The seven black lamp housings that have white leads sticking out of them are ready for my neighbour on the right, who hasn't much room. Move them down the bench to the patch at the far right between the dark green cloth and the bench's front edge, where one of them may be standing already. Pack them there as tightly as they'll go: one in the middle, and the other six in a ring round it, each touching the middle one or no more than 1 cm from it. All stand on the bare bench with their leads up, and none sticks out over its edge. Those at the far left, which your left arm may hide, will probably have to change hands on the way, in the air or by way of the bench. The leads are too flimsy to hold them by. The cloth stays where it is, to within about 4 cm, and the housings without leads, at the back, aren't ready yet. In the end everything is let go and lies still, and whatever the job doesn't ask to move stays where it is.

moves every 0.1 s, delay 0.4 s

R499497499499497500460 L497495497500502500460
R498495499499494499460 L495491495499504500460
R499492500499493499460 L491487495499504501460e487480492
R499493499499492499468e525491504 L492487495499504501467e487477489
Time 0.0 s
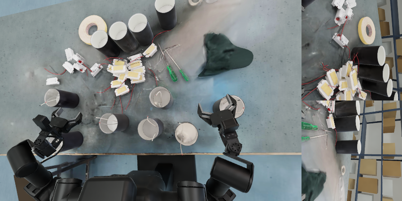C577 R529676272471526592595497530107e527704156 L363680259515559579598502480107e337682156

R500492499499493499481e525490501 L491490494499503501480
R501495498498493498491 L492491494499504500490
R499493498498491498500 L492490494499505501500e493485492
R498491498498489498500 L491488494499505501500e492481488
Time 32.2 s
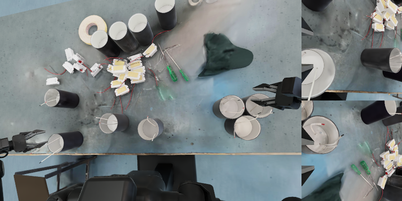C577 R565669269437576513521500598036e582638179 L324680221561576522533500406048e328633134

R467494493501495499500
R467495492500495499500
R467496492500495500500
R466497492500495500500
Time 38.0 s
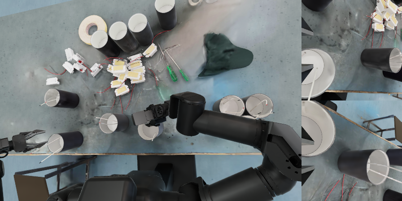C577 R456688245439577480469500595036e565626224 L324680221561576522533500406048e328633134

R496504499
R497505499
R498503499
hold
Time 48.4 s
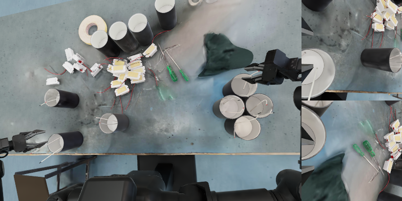C577 R564682294438577517528502596036e578633201 L324680221561576522533500406047e328633134

R470488487501498500500
R469488487
R470489487501498499500
R470490486501498499500
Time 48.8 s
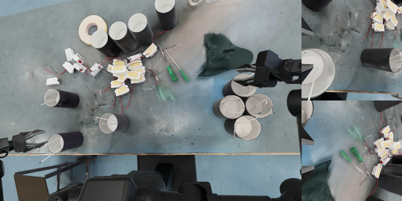C577 R552671289437576516526501597036e580632194 L324680221561576522533500406047e328633134

R469491486500498500500
R470492487
R469493487501498500500
R469494486
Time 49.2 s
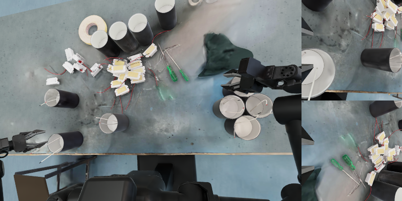C577 R539667283437576515524500597036e581633190 L324680221561576522533500406047e328633134

R470495486501498499500
R470495487
R468496487501498500500
R468496487
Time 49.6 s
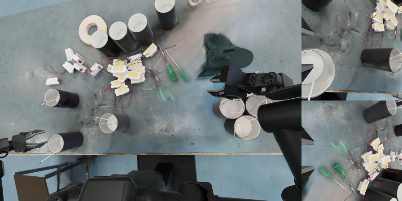C577 R526665277437576514522501598036e581633189 L324680221561576522533500406047e328633134

R469497486500497499500
R468497486500497499500
R469498487
R469499487501498499500
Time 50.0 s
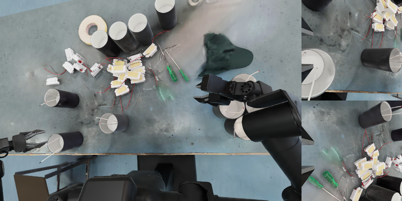C577 R513663272436576513520500598036e581632189 L324680221561576522533500406047e328633134

R468499487
R469499487501498500500
R469499487501497500500
R469500486
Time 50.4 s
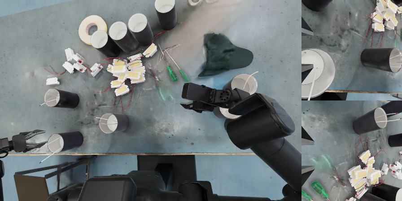C577 R500663266436576511518501598036e580630193 L324680221561576522533500406047e328633134

R469500487501498499500
R469501487501497499500
R468501486
R469501487
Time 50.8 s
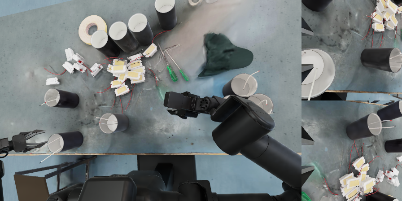C577 R486663260435576509515501599036e579626198 L324680221561576522533500406047e328633134

R470502487501497499500
R469503486501497499500
R469503487e485482520
R469504487500498500500e483481520
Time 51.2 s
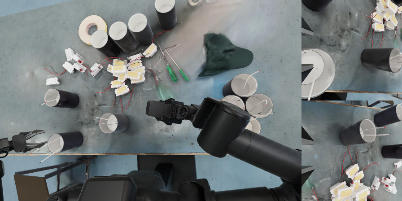C577 R471664253435576508513501599036e574621207 L324680221561576522533500406047e328633134

R469506487500497499500
R470507486
R469507486500498500500
R469509486
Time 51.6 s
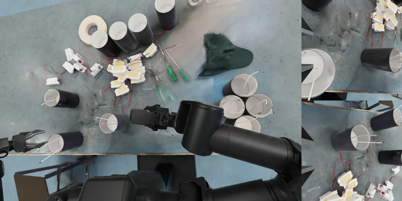C577 R460665248435576507511500599036e569616214 L324680221561576522533500406047e328633134

R470510486500497499500
R470511485500497499500
R469511486
R470511487499498500500
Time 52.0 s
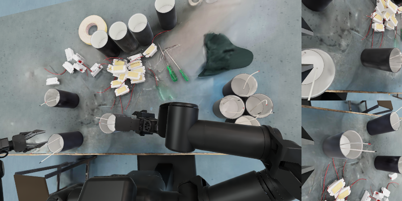C577 R447667243435576506509500600036e561610223 L324680221561576522533500406047e328633134

R470512487
R470513488500498500500
R473512488
R483508493
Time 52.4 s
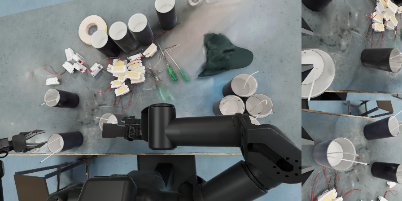C577 R434671237435576504506499600036e549607233 L324680221561576522533500406047e328633134

R486507495
R485508496
R486508494499499499500
R489506496
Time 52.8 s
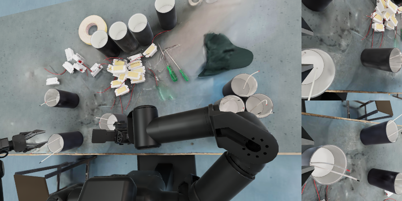C577 R423675232435576503503499600036e537607240 L324680221561576522533500406047e328633134

R491504498
R493504498
R494504499
R494504499500499500500
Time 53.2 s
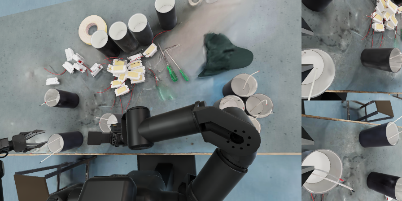C577 R417678229436576502503500600036e530608243 L324680221561576522533500406047e328633134

R494503499
R494503499
R495503499
R497502500
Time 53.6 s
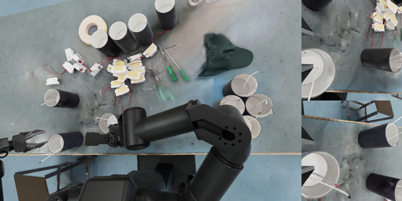C577 R415679228436577501502500600036e527608245 L324680221561576522533500406047e328633134

hold
hold
hold
hold
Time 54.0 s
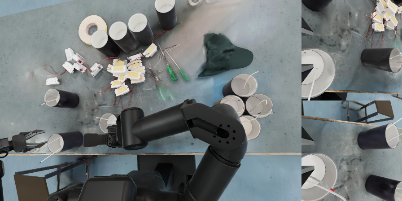C577 R413680227436577501501500600036e525609246 L324680221561576522533500406047e328633134

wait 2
R497505500 L503504501
R494509500 L505509502
R493511499 L506511502
R494509500 L506510501
R495508500 L506509501
R495508500 L505508501
R496507499 L504506501e499495503
